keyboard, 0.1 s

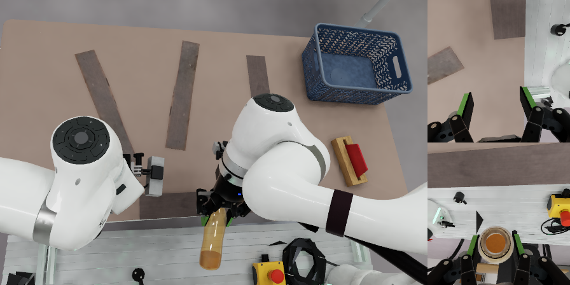R 161 748 66, -11 87 -49, 99 11 -3, 52. L -88 750 138, 1 100 0, 7 0 -100, 73. Camera 857, 19 93 32, 98 -20 0

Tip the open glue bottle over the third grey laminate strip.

R> f4 s1 k5 x40
